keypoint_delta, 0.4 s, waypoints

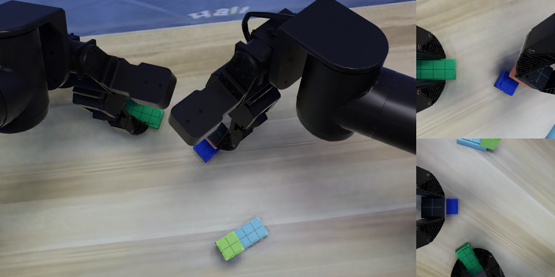R 12 891 181, -25 95 -21, -66 -1 75, 31. L -106 951 223, 31 95 -9, -29 0 -96, 31. Camera 972, 0 98 19, 100 0 0

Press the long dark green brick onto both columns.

R502513500478499522519500477 L500500500507500528490501471
